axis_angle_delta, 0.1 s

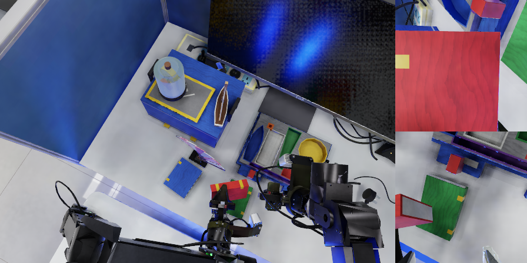R 282 -150 166, 8 34 -94, 31 -90 -30, 45. L 231 -39 107, 87 20 -45, -40 -23 -88, 62. Camera 176 10 828, 25 12 -96, 42 -91 0

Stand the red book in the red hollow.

right position: -0.4 -0.1 0.0; rotation: -0.12 0.46 -0.88 12.0; gripper: 4.6
left position: 1.1 -1.5 0.9; rotation: 0.65 -0.49 -0.57 12.2; gripper: 5.1
